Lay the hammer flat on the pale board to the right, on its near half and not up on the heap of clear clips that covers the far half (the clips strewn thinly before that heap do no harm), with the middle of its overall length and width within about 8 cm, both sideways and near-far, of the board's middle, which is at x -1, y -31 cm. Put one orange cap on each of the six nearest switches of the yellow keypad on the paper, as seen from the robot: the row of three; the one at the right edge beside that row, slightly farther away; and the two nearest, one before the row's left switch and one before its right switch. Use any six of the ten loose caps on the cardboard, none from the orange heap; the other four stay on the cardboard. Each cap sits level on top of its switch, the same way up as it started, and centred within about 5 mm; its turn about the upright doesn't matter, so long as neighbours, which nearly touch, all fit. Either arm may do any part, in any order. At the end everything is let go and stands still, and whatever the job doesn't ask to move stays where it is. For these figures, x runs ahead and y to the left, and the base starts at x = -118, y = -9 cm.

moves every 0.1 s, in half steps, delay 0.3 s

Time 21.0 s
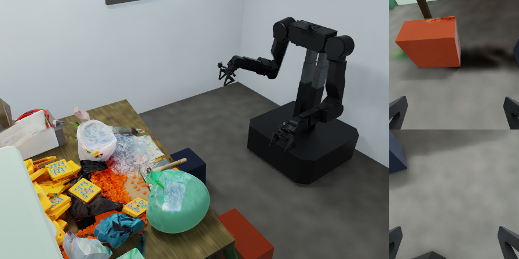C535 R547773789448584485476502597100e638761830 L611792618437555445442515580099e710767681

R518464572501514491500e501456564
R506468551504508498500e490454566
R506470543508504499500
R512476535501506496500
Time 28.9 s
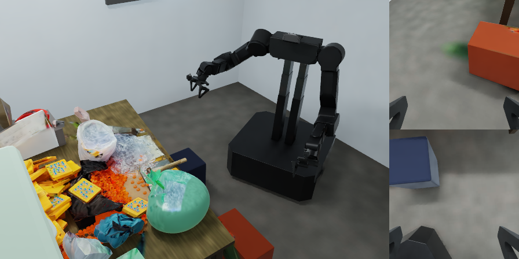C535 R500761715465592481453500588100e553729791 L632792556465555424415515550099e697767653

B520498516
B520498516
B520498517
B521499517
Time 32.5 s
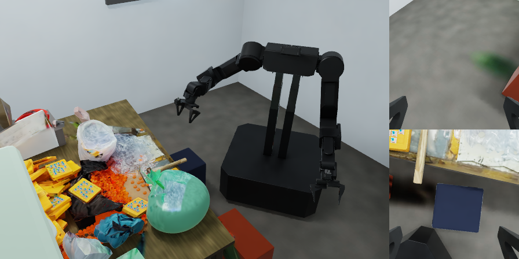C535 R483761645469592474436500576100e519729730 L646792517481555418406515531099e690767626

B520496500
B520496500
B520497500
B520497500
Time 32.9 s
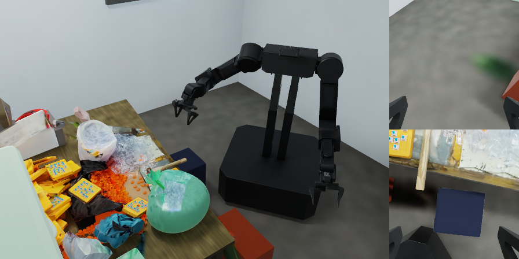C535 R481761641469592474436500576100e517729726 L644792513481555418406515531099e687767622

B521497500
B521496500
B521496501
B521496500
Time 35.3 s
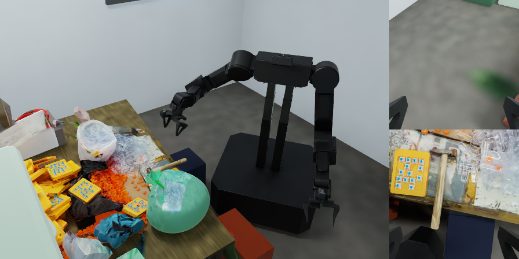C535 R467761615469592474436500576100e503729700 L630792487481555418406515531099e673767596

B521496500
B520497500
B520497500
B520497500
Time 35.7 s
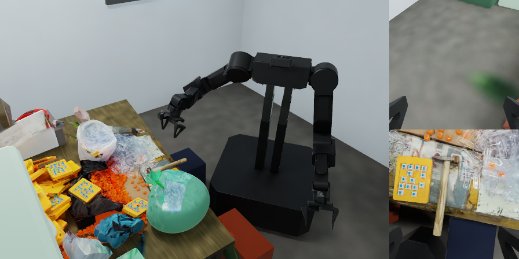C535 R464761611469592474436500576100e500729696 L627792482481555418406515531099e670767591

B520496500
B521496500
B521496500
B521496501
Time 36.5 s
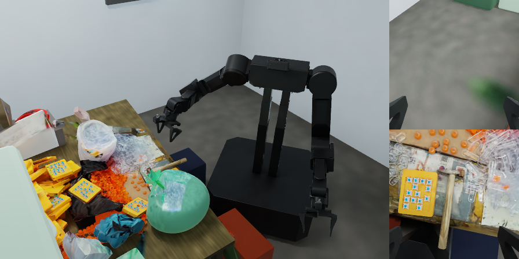C535 R460761602469592474435500576100e496729687 L623792474481555418406515531099e666767583

B511499500
B506499500
hold
hold
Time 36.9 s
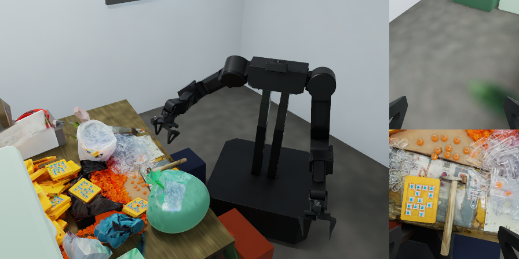C535 R457761598469592474435500576100e494729684 L621792470481555418406515531099e664767579

hold
hold
R500526500506504492460
R497552499511508483460
R492572496516510478460e458482470
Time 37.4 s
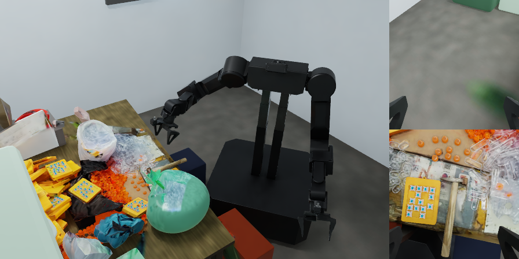C535 R457761598469592474435500576100e493729682 L620792469481555418406515531099e663767579

R487578498518514477472e450474466
R483560506520508485488
R487560498514510480500
R489568499514512480500e466490463
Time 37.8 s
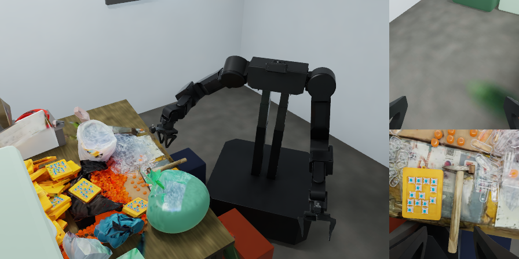C535 R458773598481597485440501580038e489729678 L620792469481555418406515531099e663767579

R490566501515510482500e462482462
R484548510516504490500
R485538501508508491500
R492536501506506492500e480488479
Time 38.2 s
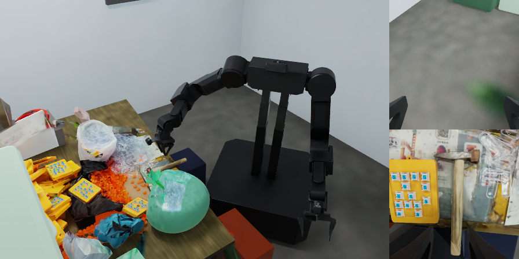C535 R458784597493599493445502583035e483727672 L620792469481555418406515531099e663767579

R496532501506504494500e476480481
R489522510510502499500
R487514500
R494510500
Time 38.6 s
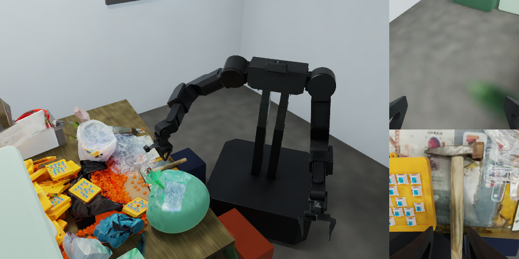C535 R458792597500600498447502585035e480726668 L620792469481555418406515531099e663767579

R496512501e484480491
R496514499e482480489
R487512506
R487510500
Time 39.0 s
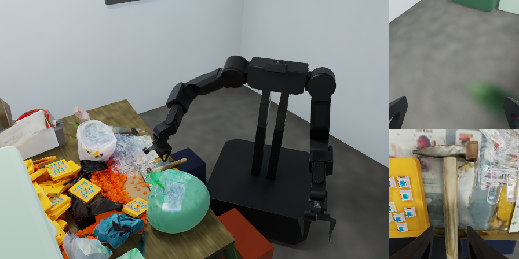C535 R458795597502600498449502586035e477724666 L620792469481555418406515531099e663767579

R492506501
R494502500
R494500500
R494502500
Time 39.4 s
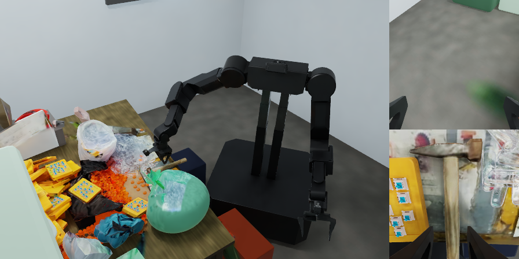C535 R457797598501600500448500586035e476723665 L620792469481555418406515531099e663767579

R496502499
hold
hold
hold
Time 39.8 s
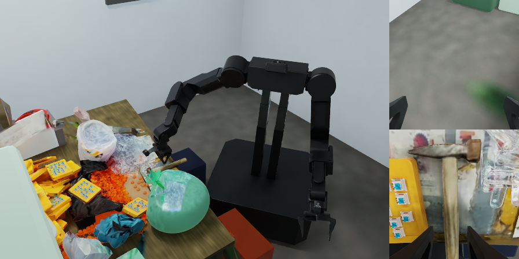C535 R456797598501600501448500586035e476723665 L620792469481555418406515531099e663767579

hold
R498518501
R497534499499500498500
R501532504
R502528506
R501524502
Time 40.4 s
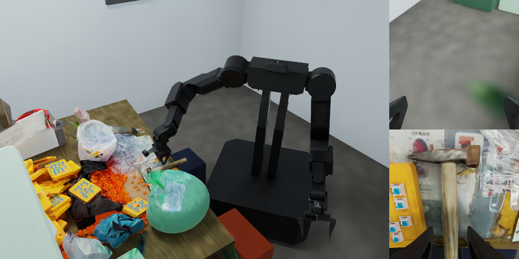C535 R455800597500600500448500585035e476724664 L620792469481555418406515531099e663767579

R504524501
R504522501
R503518501
R502514499e497500492
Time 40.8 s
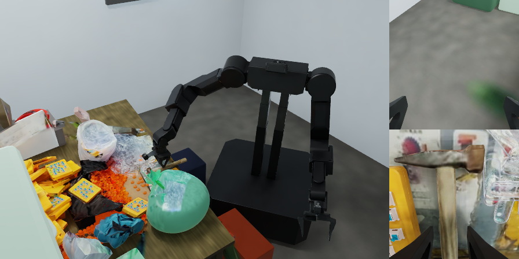C535 R455804597500600500448500586035e477726663 L620792469481555418406515531099e663767579

R503514501e498500494
R504514501
R501510502
R502506499
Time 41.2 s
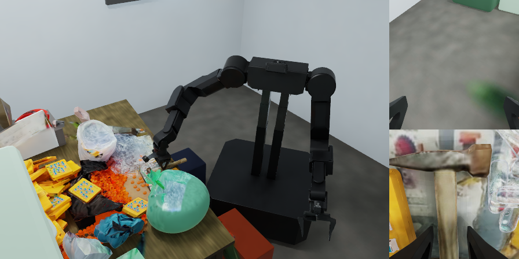C535 R456808597501600500448500586035e478728662 L620792469481555418406515531099e663767579

R504504501
R506504500
R506502498
R506502498
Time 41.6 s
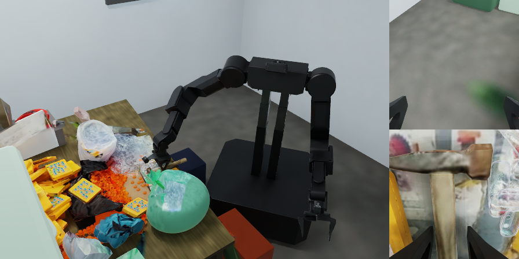C535 R455809598500600501449499586035e478728662 L620792469481555418406515531099e663767579

R506502498
R504502499
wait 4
R500500500500500500466
R500500500502500499466
R501500502502502499480
R500498500500500500480
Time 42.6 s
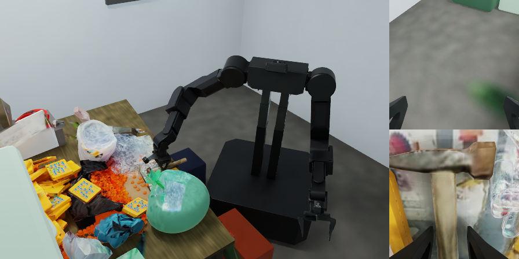C535 R455809597500600500448500586021e478728662 L620792469481555418406515531099e663767579

R501500502500500500480
hold
hold
hold
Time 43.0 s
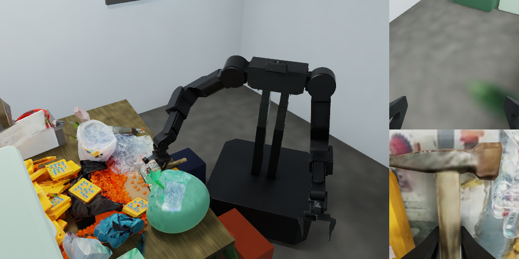C535 R455809597500600501449500586021e477728662 L620792469481555418406515531099e663767579

hold
R500470500
R500444500
R496434501499480503490
R485430501495464504490
R481446517497462503490
R479460532499462504490
R478476541501462504490
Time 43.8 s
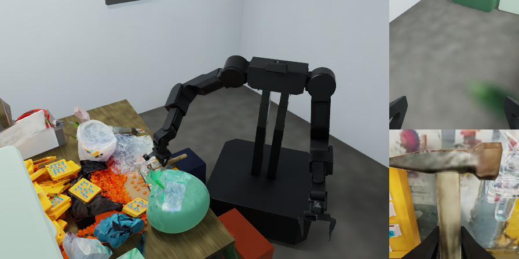C535 R456801599502600501440501580021e475722665 L620792469481555418406515531099e663767579

R476482542501462504490
R471486544501464504490
R468490547503466503490
R464492550503466503490
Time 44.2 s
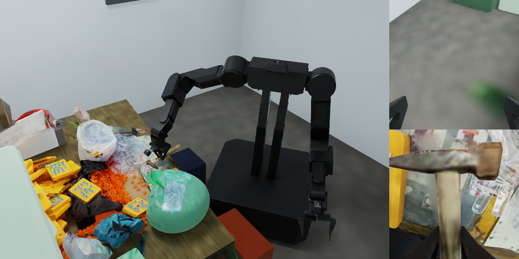C535 R454797605502600500422502562021e472711669 L620792469481555418406515531099e663767579

R464490548501466504490
R462490551504466505490
R460492550504464507490
R461490547504464505490
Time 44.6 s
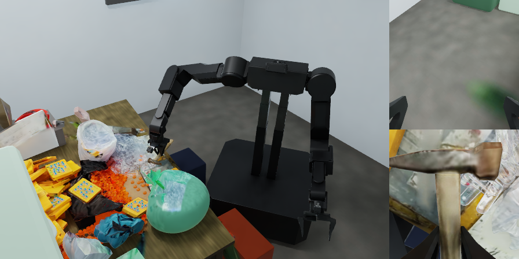C535 R451797613504600499408504538021e470701671 L620792469481555418406515531099e663767579

R464490548504464505490
R463492546504464505490
R465492546504466505490
R462492545502466506490
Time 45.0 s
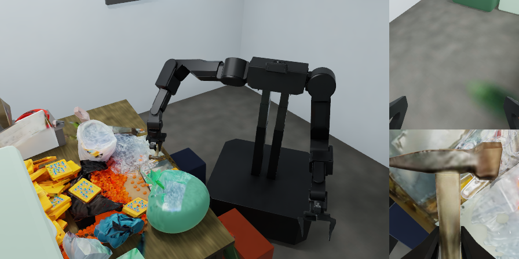C535 R446796623502600499400502508021e468691671 L620792469481555418406515531099e663767579

R466492543501464504490
R466492543503464503490
R466494541504464505490
R466504537502464506490e494494487
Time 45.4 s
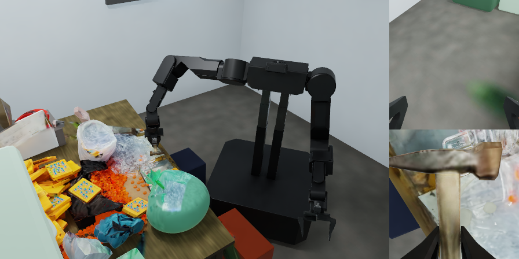C535 R442797632502600499402502481021e467686669 L620792469481555418406515531099e663767579

R475516532501464502490
R483512518503482501490
R485512501503494503490
R485516488499494503490
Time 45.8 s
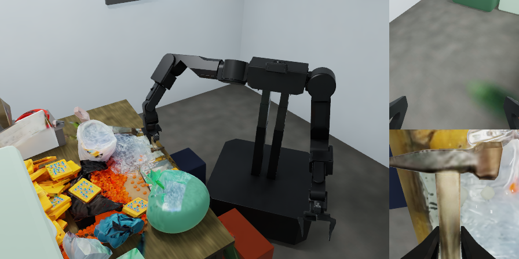C535 R438799641501600499411501455021e466685668 L620792469481555418406515531099e663767579

R489520493501494502490
R492520503
R498520505
R494514502501498502490
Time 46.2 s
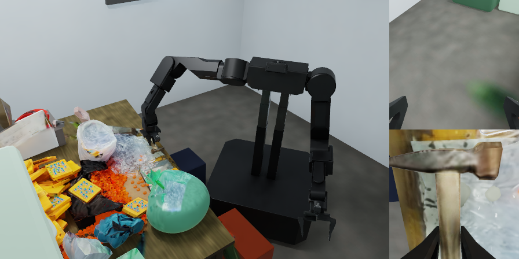C535 R437802641500600500413500451021e465688666 L620792469481555418406515531099e663767579

R491510499
R492512496
R495514498
R495508498
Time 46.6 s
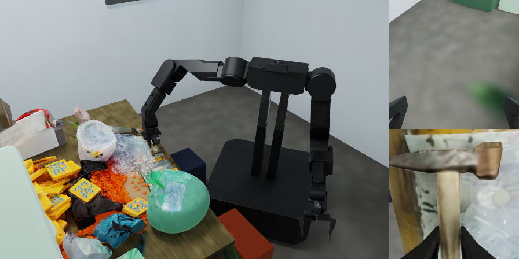C535 R437806642500600501413501450021e466693666 L620792469481555418406515531099e663767579

R494500500
R493496498
R493496498
R495496498
